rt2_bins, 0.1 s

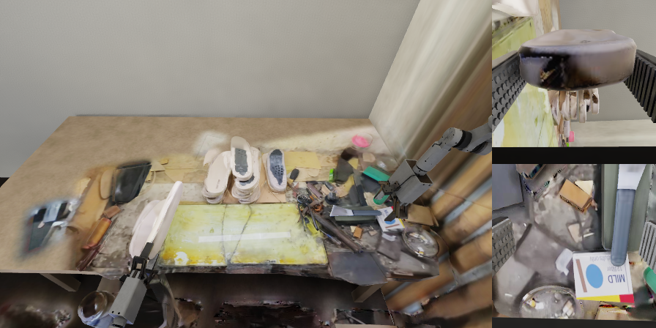R 526 -476 165, 1 12 -99, 100 -1 0, 80. L 403 311 99, 99 -15 -2, 1 -5 100, 66. Base. Camera 57 1 854, 71 0 -71, 0 -100 0

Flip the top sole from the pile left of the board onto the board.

0 128 128 128 128 128 128 0 128 129 128 92 134 129 172 128 128 128
